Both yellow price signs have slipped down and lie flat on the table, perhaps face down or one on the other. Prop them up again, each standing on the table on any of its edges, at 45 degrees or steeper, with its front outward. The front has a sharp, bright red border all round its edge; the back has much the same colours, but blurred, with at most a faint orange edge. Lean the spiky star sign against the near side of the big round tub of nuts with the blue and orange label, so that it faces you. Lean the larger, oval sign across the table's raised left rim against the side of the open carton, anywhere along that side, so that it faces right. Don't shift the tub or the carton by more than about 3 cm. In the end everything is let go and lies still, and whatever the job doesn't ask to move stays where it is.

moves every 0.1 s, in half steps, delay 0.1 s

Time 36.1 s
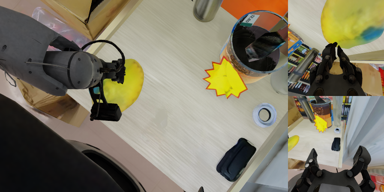C581 R550721233549525584587499450121e497655123 L487750310539590520408538509000e404644319

L496504498
L498502497
L498502497
L498504497
L498504497
L498504497
L498502497
L496502498
L497502500
hold
L497510500
L496518498
L495522496
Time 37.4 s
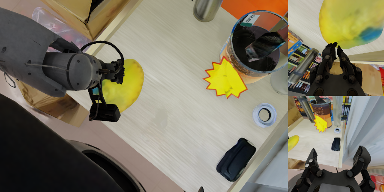C581 R550721233549525584587499450121e497655123 L486752310539590521408538510000e404645319

L495522496
L498522497
L498524497
L496518488
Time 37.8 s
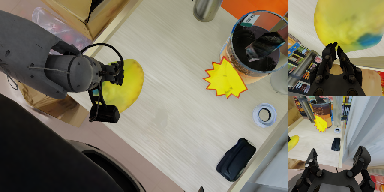C581 R550721233549525584587499450121e497655123 L486756309539590521408538510000e405646318

L493514480
L487512465
L484512450
L482512439493502505500
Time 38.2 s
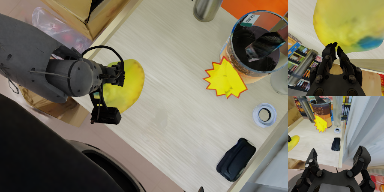C581 R550721233549525584587499450121e497655123 L486756308540588523408539510000e406648317

L480512441493502505500
L479512442495502503500
L479512442495502503500
L479512442495502503500
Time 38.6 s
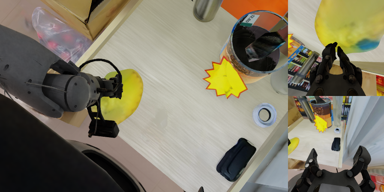C581 R550721233549525584587499450121e497655123 L485756300540589523409539510000e406650316

L479512442496502505500
L480512443495502506500
L479512446493502505500
L480512458495502503500e490516485
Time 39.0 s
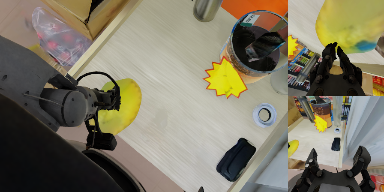C581 R550721233549525584587499450121e497655123 L484756293540589523408539510000e406653314

L481510462495502503500e491516487
L482510464496502505500
L481510467496502505500
L484510470495502503500
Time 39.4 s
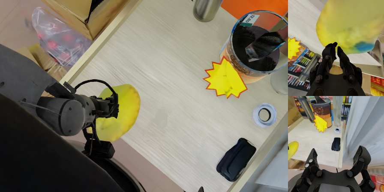C581 R550721233549525584587499450121e497655123 L483756288540589523409539510000e405655312

L485510472495500503500
L486510476
L486508476496502505500
L484506474496502505500
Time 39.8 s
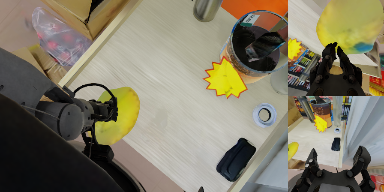C581 R550721233549525584587499450121e497655123 L483756286540589523409539510000e405656312

L486504476
L488506484
L492506489
L491506491
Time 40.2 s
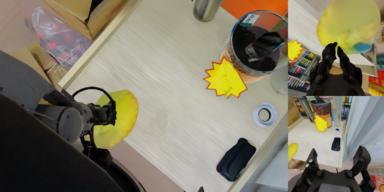C581 R550721233549525584587499450121e497655123 L482756284539589521408538510000e405656311

L493506493
L493506493
L493506493
L493506493
L493506493
L493504493
L493504493
L493504493
L493506493
L493506493
L493504493
L494504495
L494502495
L493498493
L496486491
L500474490
L514476475495486503500
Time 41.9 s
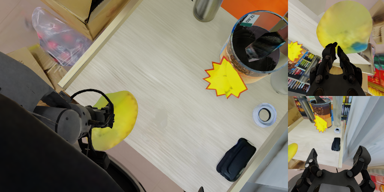C581 R550721233549525584587499450121e497655123 L480755281538590520407536510000e405657311

L523484464489472508500
L531488451484468509500
L529490455484468509500
L528490456485468510500
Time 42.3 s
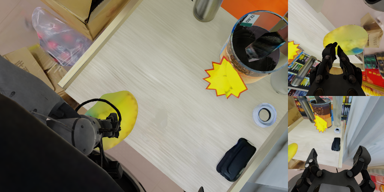C581 R550721233549525584587499450121e497655123 L483752274527594518405529490000e408662306

L528492456485468510500
L527496452485468510500
L524500451486466512500
L524502447485466510500
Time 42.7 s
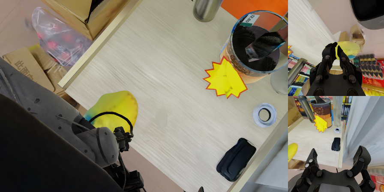C581 R550721233549525584587499450121e497655123 L487752263515598512408518465000e414669298

L525504446485468510500
L521512453486470512500
L518516463488470511500
L508526484495482506500
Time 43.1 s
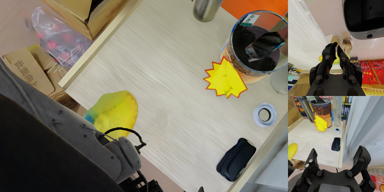C581 R550721233549525584587499450121e497655123 L490754252504600504417506444000e421674290

L504534499
L496534512
L490530514e502494513
L482518515e495490521
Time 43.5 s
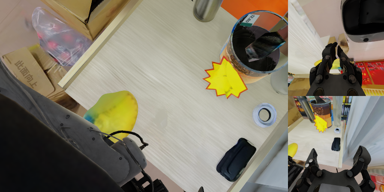C581 R550721233549525584587499450121e497655123 L490760251502600502420503440000e422675287

L478508521
L474500516
L473498514
L472498512
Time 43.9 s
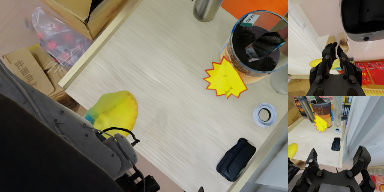C581 R550721233549525584587499450121e497655123 L485762254502600502420503440000e420674290

L474498511
L474498511
L472500512
L472500512
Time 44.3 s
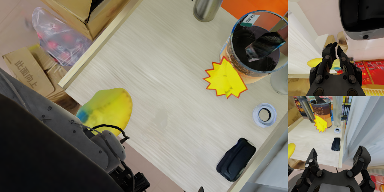C581 R550721233549525584587499450121e497655123 L479762255502600502420503440000e414673293

L472498512e481486521
L473498514e482486523
L477498519
L479498522
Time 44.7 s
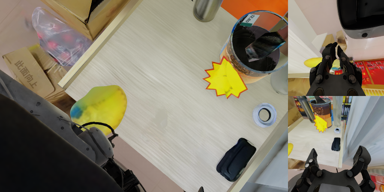C581 R550721233549525584587499450121e497655123 L473762257502600502420503440000e410671296

L480498524
L488498518
L490498517
L492496516
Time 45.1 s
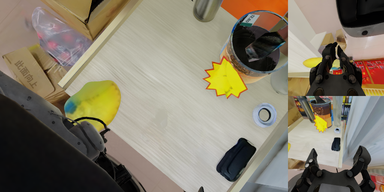C581 R550721233549525584587499450121e497655123 L469762259502600502420503440000e406669298

L488498518
L496498512
L496498512
L496496512
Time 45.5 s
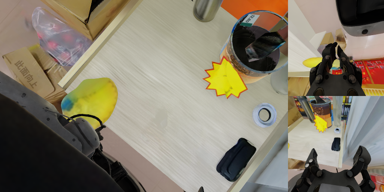C581 R550721233549525584587499450121e497655123 L466762261502600502420503440000e404668299

L495498513
L495498513
L495498513
L498498511
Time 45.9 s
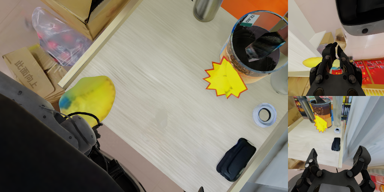C581 R550721233549525584587499450121e497655123 L465762262502600502420503440000e402667300

L501498509
L505498507
L505498507
L505498507
L505498507
L505498507
L503498505
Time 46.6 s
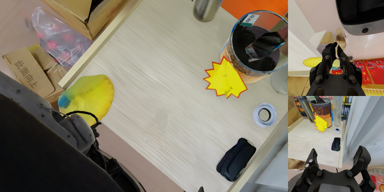C581 R550721233549525584587499450121e497655123 L464762263502600502420503440000e402666300

L502498503
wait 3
L504498492
L510496483
L508474484499502496500
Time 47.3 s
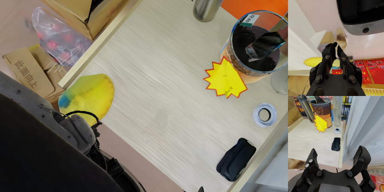C581 R550721233549525584587499450121e497655123 L465761263502600503420504440000e402666300

L502452489500504493500
L494452509505508489500
L490460524508510487500
L476476532509512481500
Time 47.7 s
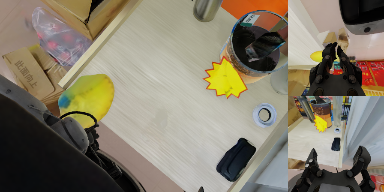C581 R550721233549525584587499450121e497655123 L465753263509599506418510443000e398664302

L469486532512516475500
L455494534513518476500
L454498532514518478500
L457498533514518478500
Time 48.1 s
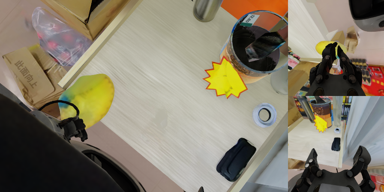C581 R550721233549525584587499450121e497655123 L461750272528595514416531455000e387655306

L458500524512516479500
L469502512506510488500
L473504504507504485500
L479502505510502473500
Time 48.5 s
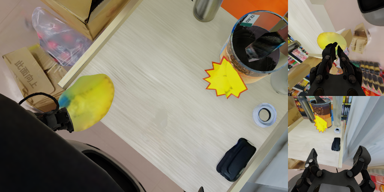C581 R550721233549525584587499450121e497655123 L456748277544588519419547466000e378647307

L465510493513500474500
L468510486513498474500
L478510483505500487500
L482510485504500488500
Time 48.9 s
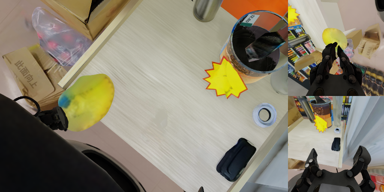C581 R550721233549525584587499450121e497655123 L452748277560575527431566471000e374647303

L491502491506498481500
L481510487507498485500e490518475
L484508487507498483500e490520473
L485506489508498480500
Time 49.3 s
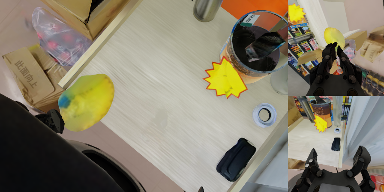C581 R550721233549525584587499450121e497655123 L450748276569565531441576473000e373650300

L485508489507498483500
L489508491504500492500
L494506492
L499502496
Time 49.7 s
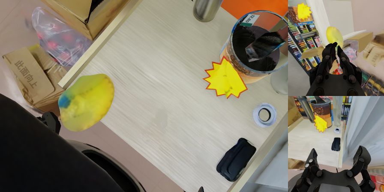C581 R550721233549525584587499450121e497655123 L448749275575556535449583477000e373653297

L499502496
L499502496
L499502496
L498502497
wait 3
L493510497500500500540
L488518494500500500540
L491528494500500500534
L498536497500500500515
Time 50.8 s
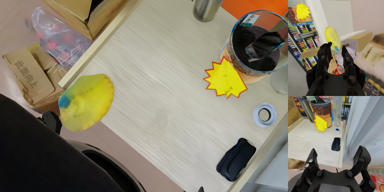C581 R550721233549525584587499450121e497655123 L447752275575556535449583477033e373655296

L515524507500500500505
L530508515
L541500520
L544500521
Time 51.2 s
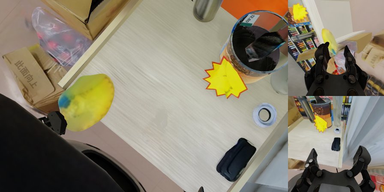C581 R550721233549525584587499450121e497655123 L450756276575557535448582477043e376658295

L543500519
L541498520
L526494513
L512490506
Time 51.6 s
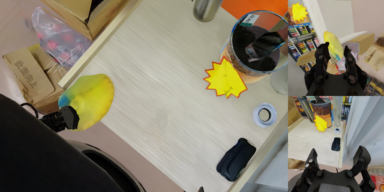C581 R550721233549525584587499450121e497655123 L457756279575556535449583477043e378658296

L504478502
L503468505
L507462507
L507462507
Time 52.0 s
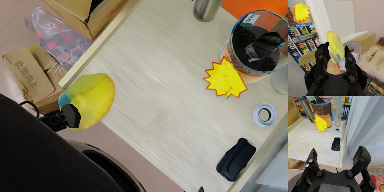C581 R550721233549525584587499450121e497655123 L458752280575556535449583476043e377656298

L507460507e478478503
L507460507e478478503
L509464509
L509466509
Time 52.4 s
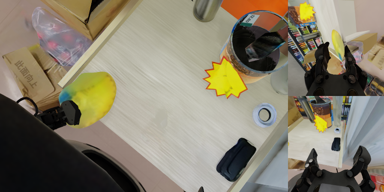C581 R550721233549525584587499450121e497655123 L459744281575556535449583477043e374652299

L509478509
L505490507
L501498504
L501498504
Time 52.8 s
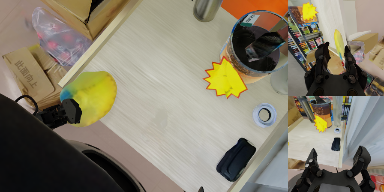C581 R550721233549525584587499450121e497655123 L460741281575556534449583477043e373650300

L501498504
L501498504
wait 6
L500498500500500500460
L501496502500500500460
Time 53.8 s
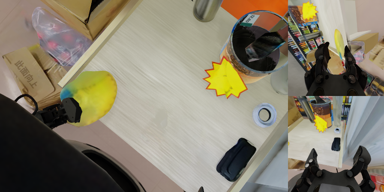C581 R550721233549525584587499450121e497655123 L461741282575556535449583477037e373650300

L502490503500500500469
L503486505500500500489
L506474508
L506464513
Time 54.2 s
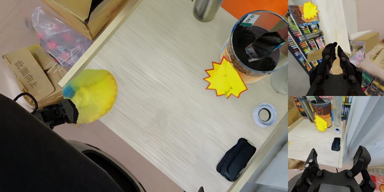C581 R550721233549525584587499450121e497655123 L461738282575556535449583477001e372648301

L509454516
L510450518
L508468511
L505490504
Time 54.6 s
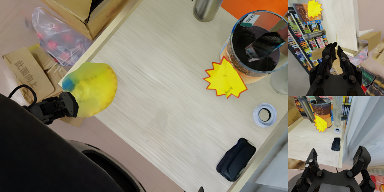C581 R550721233549525584587499450121e497655123 L462730285575556535449583477000e370643303

L499500498
hold
L503496505489494488500
L508492511479486478500
L505494518478484476500
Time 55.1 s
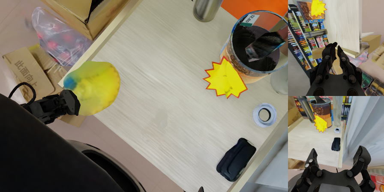C581 R550721233549525584587499450121e497655123 L464728287577553534456584470000e369642303

L506492515478486476500
L506494515478486476500
L506494515477486475500
L508494514477486475500
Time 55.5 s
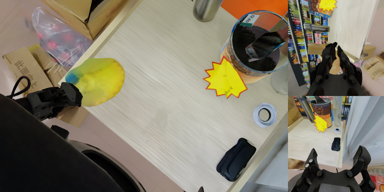C581 R550721233549525584587499450121e497655123 L466726290583544535476584452000e369642303

L508492514478484476500
L508494514478484476500e492516481
L508496514477486475500e489518474
L504500519477484475500
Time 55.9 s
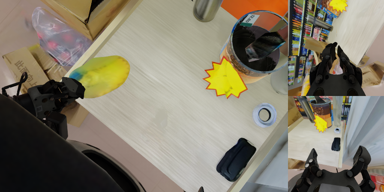C581 R550721233549525584587499450121e497655123 L468723294586534538498577436000e369644301

L504502519477484475500
L505504518477484475500
L504504519477484475500
L502508523477484475500
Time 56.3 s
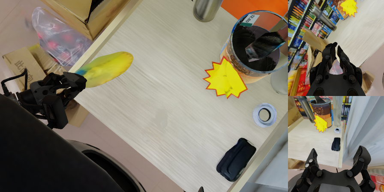C581 R550721233549525584587499450121e497655123 L469723298587523543520563425000e368649296

L502510523477484475500e490530451
L503510525477484475500e487534440
L498512526477482475500
L500512527478482476500
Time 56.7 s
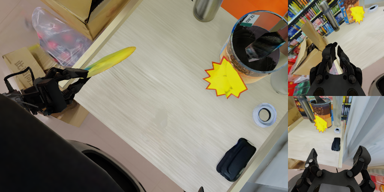C581 R550721233549525584587499450121e497655123 L470724303586514549539543419000e367655288

L500510524477482475500
L503508525477484475500
L502512523477484475500e508530453
L503510525477484475500e511530453
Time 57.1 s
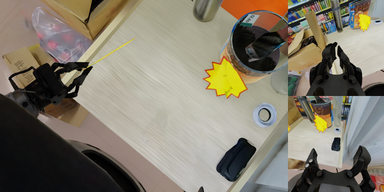C581 R550721233549525584587499450121e497655123 L471725308582508557555520419000e368660280

L498512526477482475500
L501510526478482476500
L503510525477482475500
L502508523477484475500
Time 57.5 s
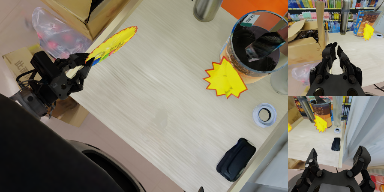C581 R550721233549525584587499450121e497655123 L472727314575503566566495425000e371666273

L502512523477484475500
L503512525477484475500
L503510525477484475500
L501510526481486477500
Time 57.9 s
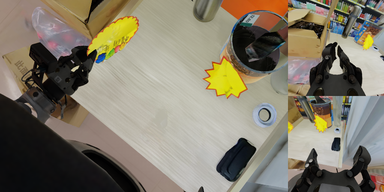C581 R550721233549525584587499450121e497655123 L473729319568501573570469436000e376670269

L500512524485486482500
L498516521491492491500
L497514517
L494514516
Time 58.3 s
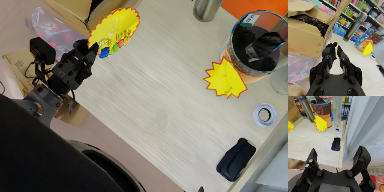C581 R550721233549525584587499450121e497655123 L473731323563501578570456444000e379673267

L499508508e504504492
L499506506e503504490
L495510503
L495512503
